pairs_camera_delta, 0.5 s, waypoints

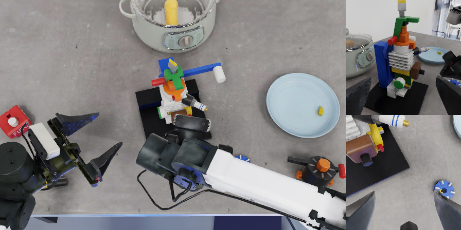R 58 71 768, 19 -16 97, 97 18 -16, 70. L -136 33 706, 78 -51 37, 62 71 -33, 80. Camera 878, 0 -41 -91

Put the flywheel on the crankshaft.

R: position x=+91 y=+73 z=+72 rotation rx=+10.2 ry=+4.8 rz=+12.8 grip=+1 | L: position x=+0 y=+0 z=+0 rotation rx=-0.1 ry=+0.0 rz=+0.1 grip=+1
